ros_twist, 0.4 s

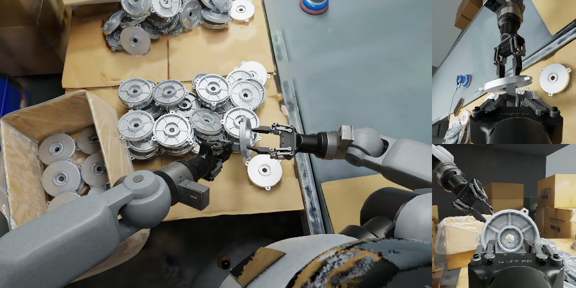R 327 -209 241, 66 75 -1, 75 -66 0, 49. L 329 -144 272, 14 -81 -57, -53 42 -73, 19. Camera 116 54 983, 31 -22 -92, -58 -82 0

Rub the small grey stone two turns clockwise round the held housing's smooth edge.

right_twist: {linear: {x: 0.000, y: 0.000, z: 0.000}, angular: {x: 0.00, y: 0.00, z: 0.00}}
right_gripper: {position: 0.005}
left_twist: {linear: {x: -0.040, y: -0.002, z: -0.097}, angular: {x: 0.00, y: 0.00, z: 0.00}}
left_gripper: {position: 0.000}
